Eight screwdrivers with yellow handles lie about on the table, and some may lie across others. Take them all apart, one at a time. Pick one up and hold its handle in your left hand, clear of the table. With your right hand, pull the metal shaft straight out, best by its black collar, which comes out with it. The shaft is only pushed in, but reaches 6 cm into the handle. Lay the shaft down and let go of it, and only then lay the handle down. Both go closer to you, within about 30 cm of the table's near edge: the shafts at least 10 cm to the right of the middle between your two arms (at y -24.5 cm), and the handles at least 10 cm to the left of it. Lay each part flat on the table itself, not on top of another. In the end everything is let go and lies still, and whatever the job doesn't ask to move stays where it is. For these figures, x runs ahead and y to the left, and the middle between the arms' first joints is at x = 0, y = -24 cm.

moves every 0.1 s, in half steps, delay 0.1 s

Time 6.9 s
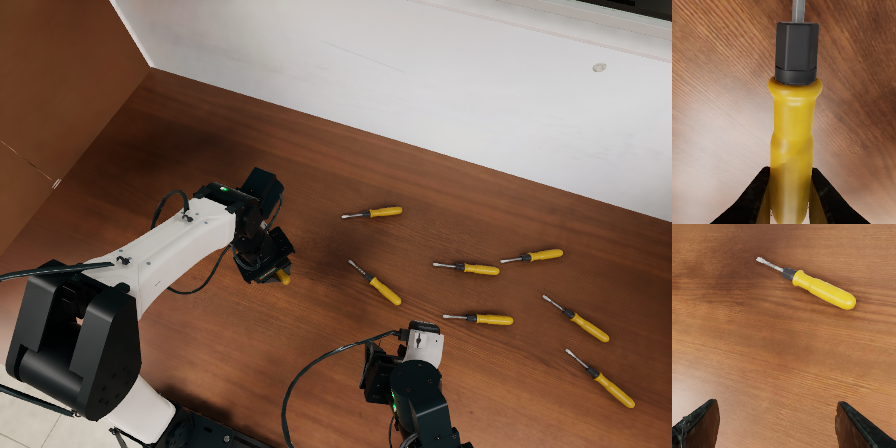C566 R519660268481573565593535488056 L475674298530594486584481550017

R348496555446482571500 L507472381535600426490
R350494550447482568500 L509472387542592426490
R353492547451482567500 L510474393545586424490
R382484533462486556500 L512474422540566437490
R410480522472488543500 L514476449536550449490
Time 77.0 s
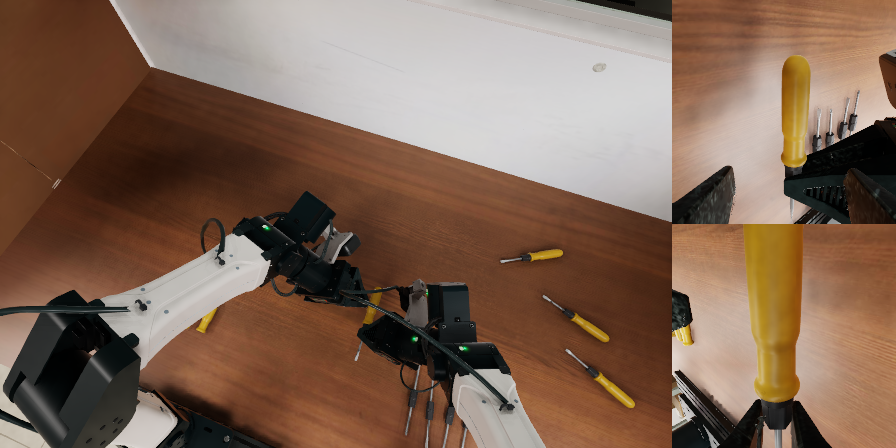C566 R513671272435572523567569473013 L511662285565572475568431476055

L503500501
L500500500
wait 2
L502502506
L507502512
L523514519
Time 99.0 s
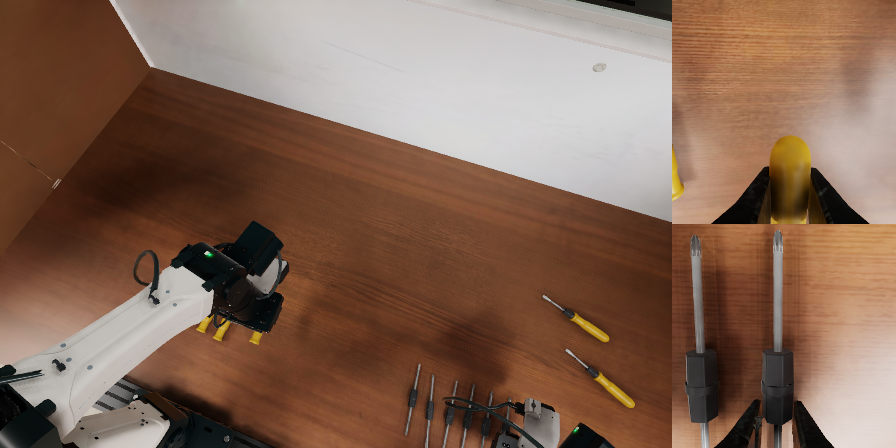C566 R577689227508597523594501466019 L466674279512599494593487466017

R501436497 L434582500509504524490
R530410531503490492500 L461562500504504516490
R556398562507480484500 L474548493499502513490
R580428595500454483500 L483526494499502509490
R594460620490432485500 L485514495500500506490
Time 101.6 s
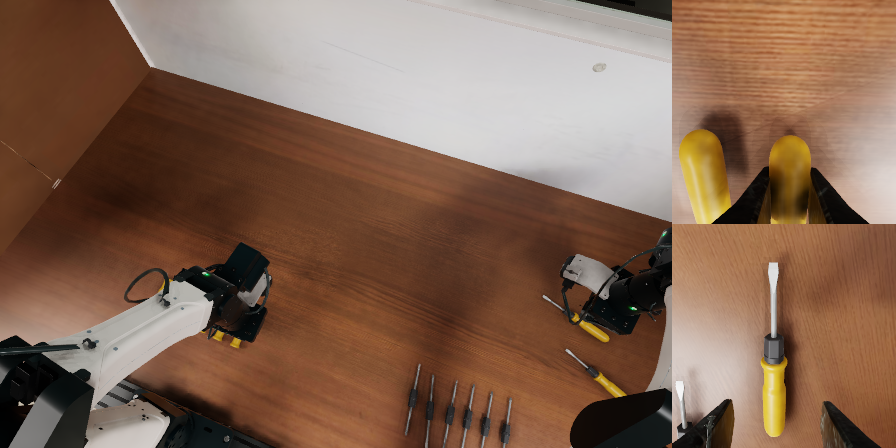C566 R622675283503600503563496578042 L455688279500600500593500464017

R490534506493502505500 L502452499500500500511
R482554509491502506500 L503414503
R483566507493504505500 L513392523509500494500
R490570502494504502500 L521390537516500492500
R493554492497506503500 L517426526512500493500
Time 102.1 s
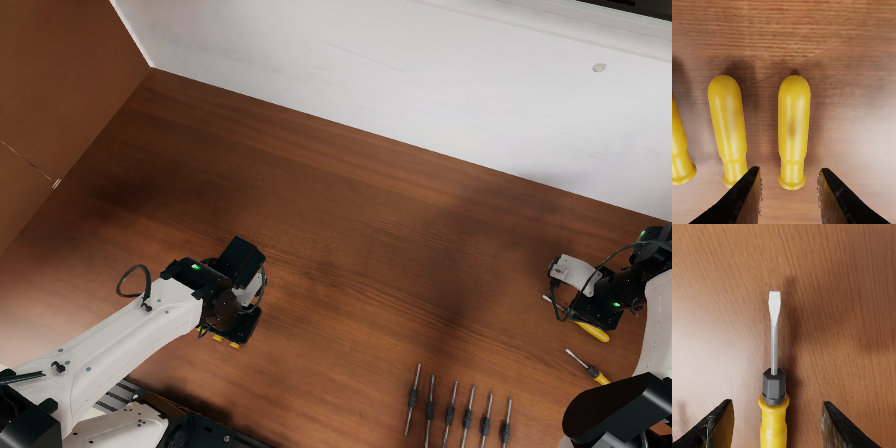C566 R621682286501600501562499578042 L454678277497600495593501463029

R490546485493506505500 L514456520510500494500
R490530485493504505500 L512474515507500495500
R493522488495504504500 L511478513507500495500
R493518488497504503500 L511478513507500495500
R493518488497504503500 L511478513507500495500
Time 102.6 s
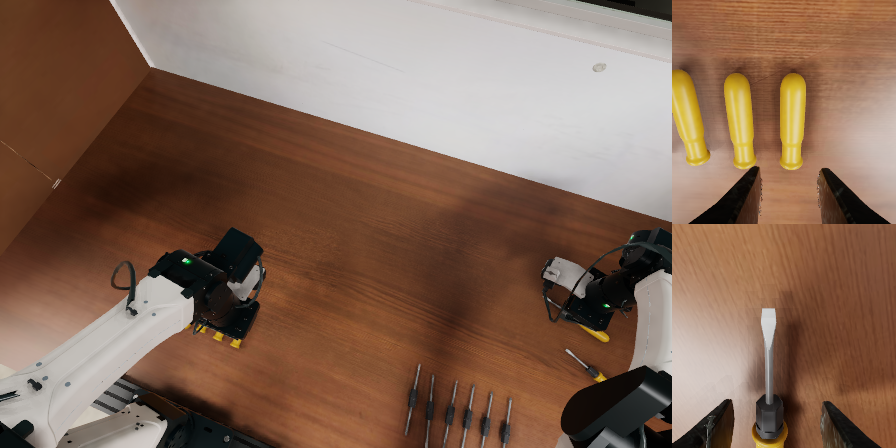C566 R620687286500600500562500578042 L454673278498600497593501463029

R493516488495504504500 L511478513507500495500
R493512488496504501500 L509482512507500495500
R496510491 L507490506
R497506493 L504496500
R500494500
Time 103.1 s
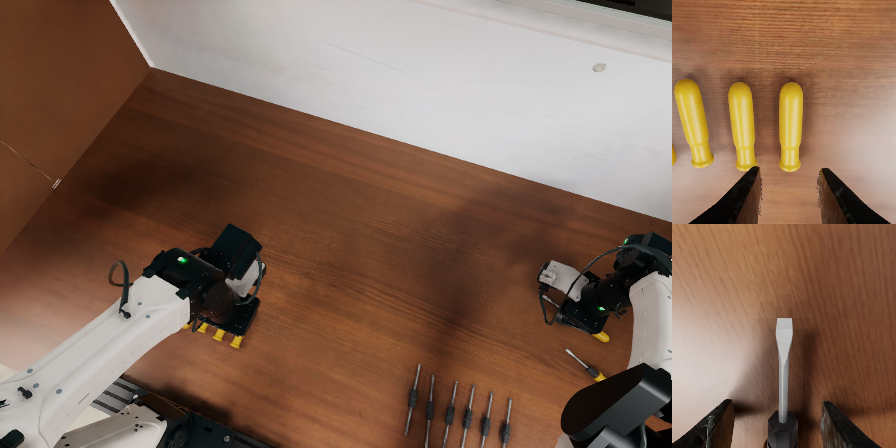C566 R619690284499600498563502577042 L455670279500600500593501463029

R502494499
R502494499
R503494501
R503494501
R503494501
R501494502
R502494499
R502494499
R501494502
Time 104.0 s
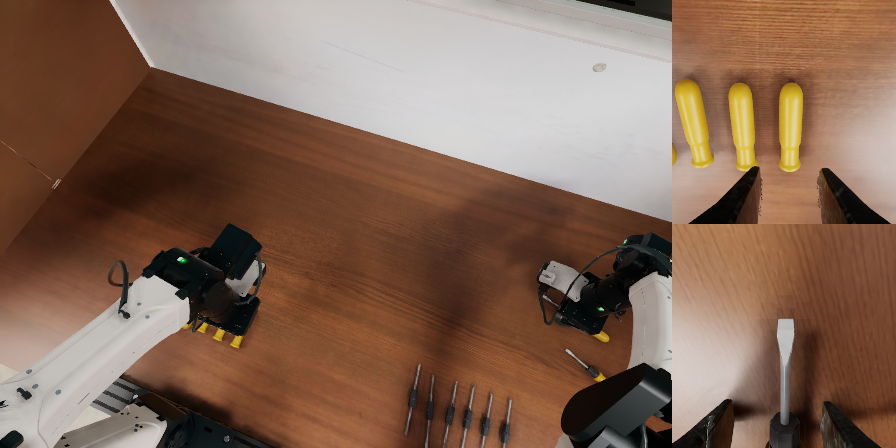C566 R619690284499600498564502577042 L455670280500600501593500463029

R501494502500500500460
R503494501500500500460
R501494502500500500484
R503494503502500499488
R503494503502500499488
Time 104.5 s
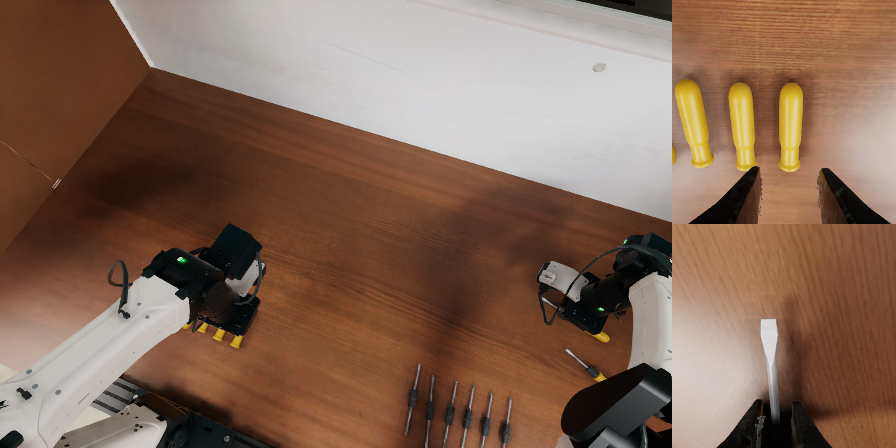C566 R619690284499600498564502577013 L455670280500600500593500464029

R501494504502500499488
R501486504 L506498498499500498500
R503478503 L511498496499500496500
R500444504503502501490 L537494484495500487528
R498412507 L560492472492500480528
R465406505509518505490 L587488459488498470513
R431412499513532512490 L601486452486496465500
R372436486514552529490 L611484448482494460500
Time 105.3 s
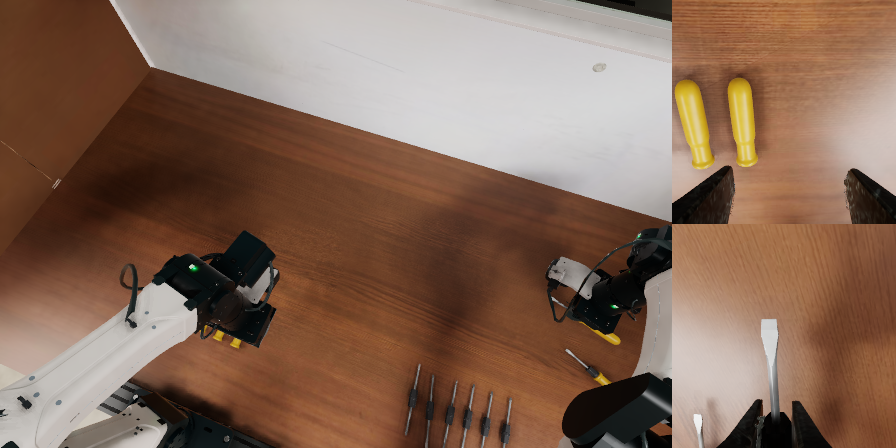C566 R617679282497600497567504574013 L465669275509600496592490462056

R324464479513566544490 L615482448481494458500
R299490476509576555490 L616480446479494459500
R289500471503582561490 L615480442479494459500
R289498471496586566490 L612480441478494459500
R288494469493586569490 L607484439475494463500
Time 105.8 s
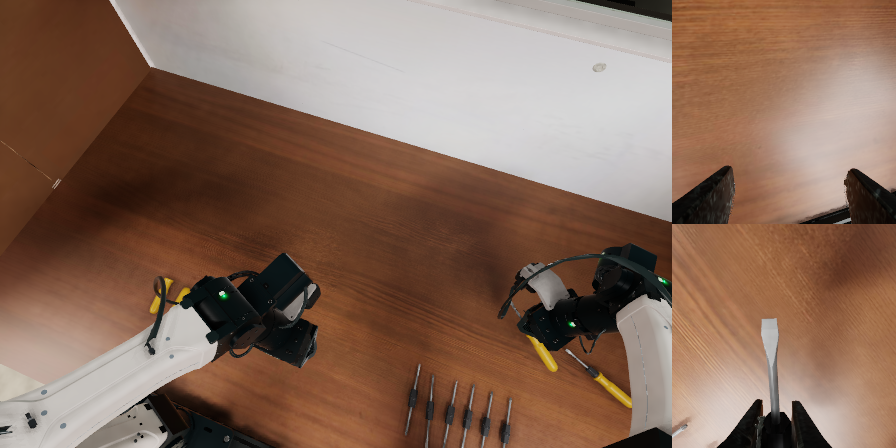C566 R585673275475597507588519543013 L489665266536593490585463463056

R288490469485586572490 L600488433472494466500
R287488466479584577490 L595496430470496469500
R298488467474576577490 L583508431469496476500
R309486463470570576490 L571518434467496481500
R356486468471554563490 L544524448473496491500
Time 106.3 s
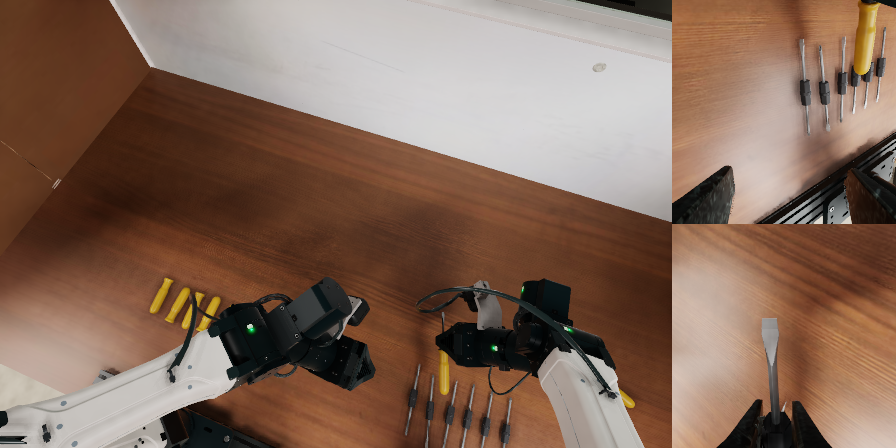C566 R546673269449583521585553499013 L513658256563576483568435466056

R398486471471540552490 L521528460476498499500
R444490483479526534490 L503532475483498505500
R465494488485514523490 L495532483488500507500
R477496490491506516490 L490532487492500507500
R479498491496502512490 L490532487494502507500
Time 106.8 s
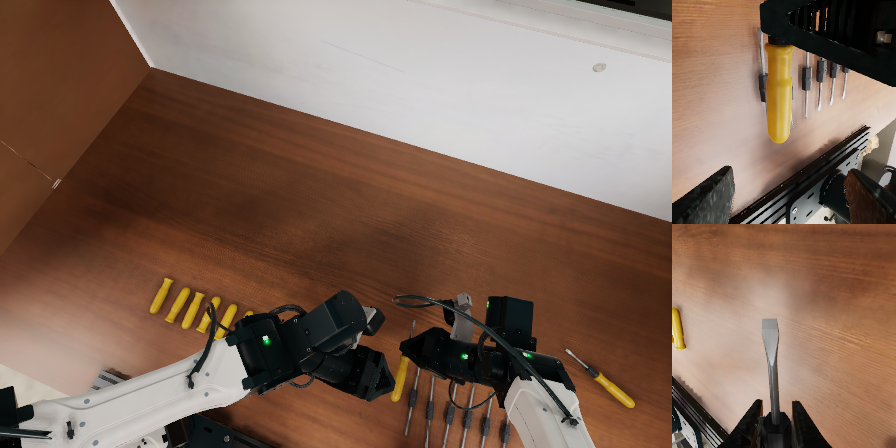C566 R532671267438574524570567475013 L519657252568570478565429474056

R481500490498500512490 L489532487494502507500
R481500490499498509490 L489532489496502506500
R486500492499498509490 L492526490496502506500
R492498497 L496514495
R495500498 L499504498
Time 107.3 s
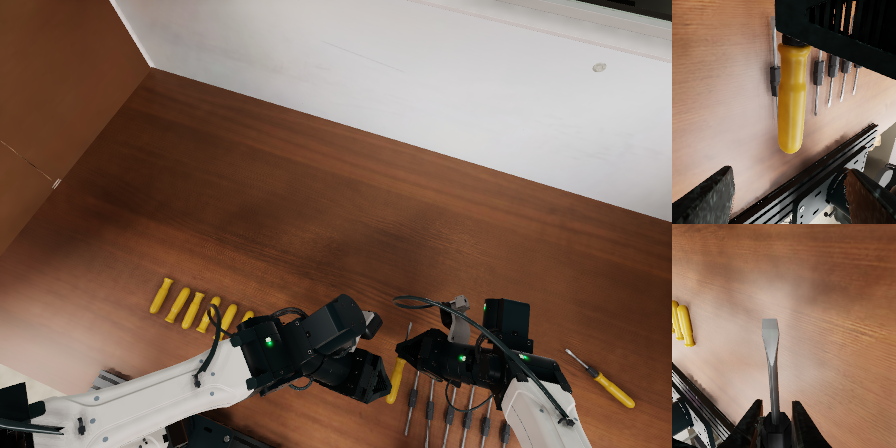C566 R530671266435572524566570473013 L518661250565572476567430475056

R499500498 L499502498
hold
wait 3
L503500501
L505502502
L518512502502504499500
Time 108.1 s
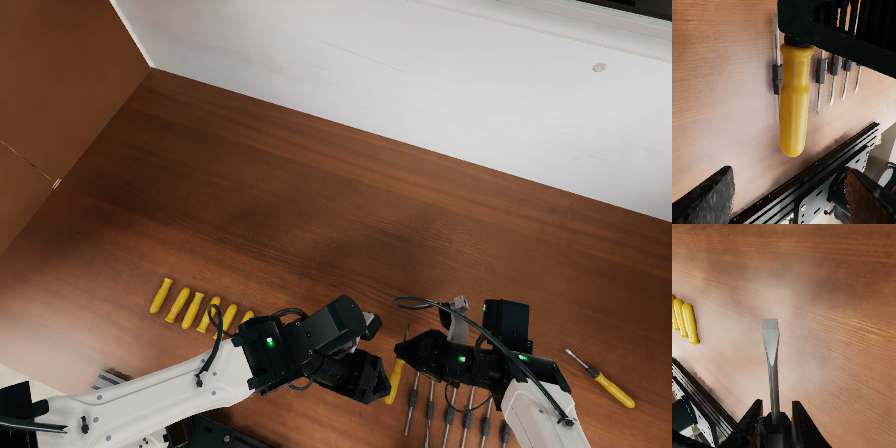C566 R529670265433571524565571473013 L518661250565572475567430475056

L530518501502506499500
L539528495
L546526493
L543516496
L533510502
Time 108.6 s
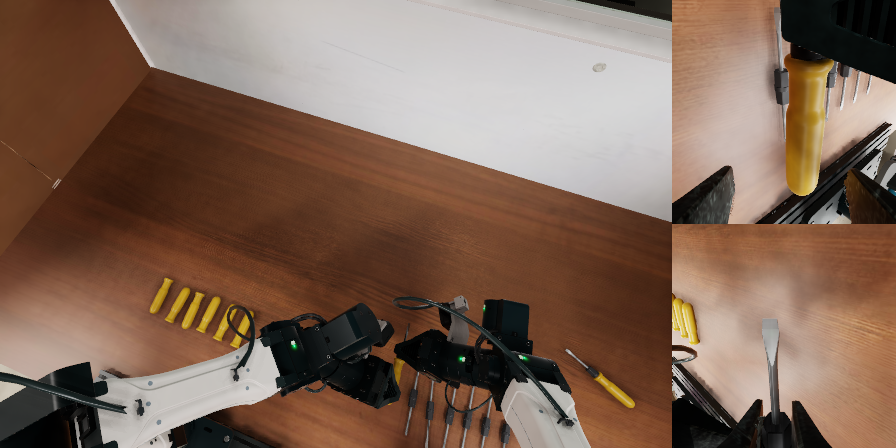C566 R529670265433571524565571473013 L523669247563572472567431473056

L523498510503496497500
L518490514505496496500
L514486514505496496500
L514486514506496498500
L514486514506496498500
